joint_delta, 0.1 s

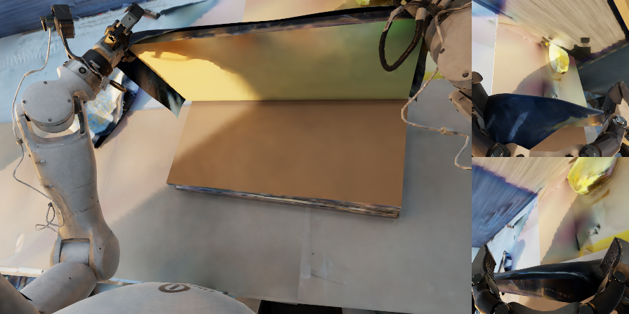R joints 38 -23 -29 -107 64 26 -7, 596 -268 353, 91 24 -34, -8 -71 -70, 120. L joints 51 -72 -92 -104 28 24 -52, 614 236 363, 92 -36 -18, -14 -70 70, 120. Camera 152 -192 754, 36 36 -86, 13 -93 -33

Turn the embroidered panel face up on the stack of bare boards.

R496495503492498482502500 L507492505495492487502500
